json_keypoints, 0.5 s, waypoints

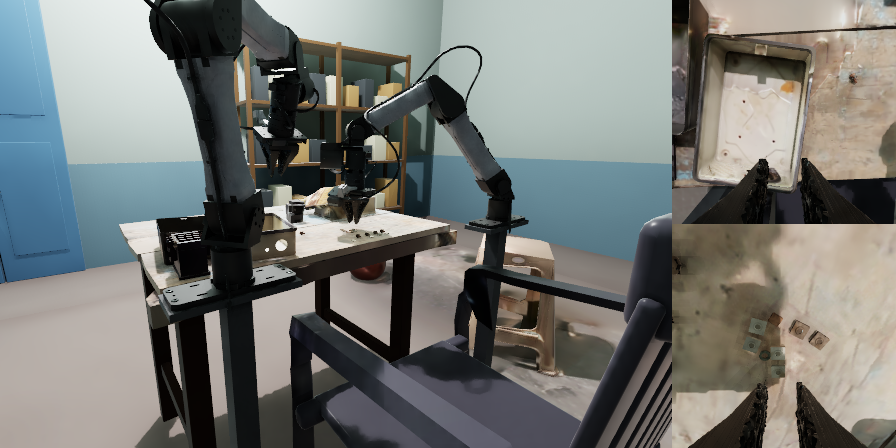R 237 -43 32, 2 1 -100, 94 34 2, 20. L 203 215 185, 36 -1 -93, -6 -100 -1, 22. Camera -519 575 245, 78 -58 -23, -59 -81 0
{"right": {"points": [234.4, -44.4, 151.9, 217.9, -49.8, 31.5, 255.3, -36.3, 32.4]}, "left": {"points": [159.5, 216.3, 296.8, 201.8, 194.3, 184.7, 204.3, 235.9, 185.3]}}

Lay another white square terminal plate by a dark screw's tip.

{"right": {"points": [233.8, -42.4, 132.0, 215.0, -50.9, 12.0, 253.0, -36.8, 11.9]}, "left": {"points": [159.7, 216.3, 296.9, 202.0, 194.7, 184.8, 204.5, 235.5, 185.4]}}
